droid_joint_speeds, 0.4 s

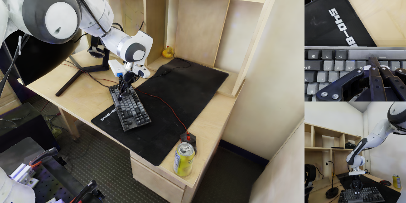R joints -7 44 12 -93 6 113 31, 572 90 45, -41 23 -88, 53 85 -3, 0. Camera 88 -469 629, 62 45 -64, 58 -81 0

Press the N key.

[0.00, -0.04, 0.01, -0.01, 0.00, -0.05, 0.00, 1.00]
